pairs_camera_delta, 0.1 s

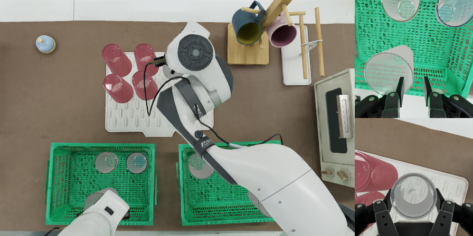R -11 -202 775, -13 -24 96, 96 -26 6, 68. L -199 265 685, -8 12 99, 99 -7 9, 31. Camera 879, 2 -11 -99

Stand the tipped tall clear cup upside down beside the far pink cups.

R: position x=-4 y=-11 z=+0 rotation rx=+2.0 ry=+0.7 rz=+0.5 grip=-40 | L: position x=-2 y=-2 z=-1 rotation rx=+0.7 ry=-0.2 rz=-0.3 grip=-1
